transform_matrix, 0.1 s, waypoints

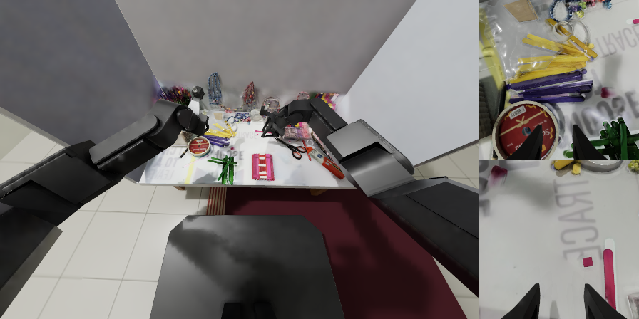R 642 -91 52, 11 56 -82, 98 -18 1, 33. L 581 158 153, 53 -23 -82, -38 -92 1, 23. Base. Camera 219 26 528, 51 0 -86, 0 -100 0
right matrix: 0.141 0.984 0.107 0.642 0.808 -0.177 0.562 -0.091 0.572 0.007 -0.820 0.052; gripper: 0.033
left matrix: 0.760 -0.381 0.527 0.581 -0.307 -0.925 -0.225 0.158 0.573 0.009 -0.820 0.153; gripper: 0.023
base: 0.000 0.000 0.000

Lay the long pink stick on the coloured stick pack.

right matrix: 0.132 0.985 0.113 0.643 0.809 -0.173 0.562 -0.091 0.573 0.017 -0.819 0.053; gripper: 0.034
left matrix: 0.768 -0.380 0.516 0.582 -0.310 -0.925 -0.220 0.159 0.561 0.009 -0.828 0.153; gripper: 0.024
base: 0.030 0.000 0.000
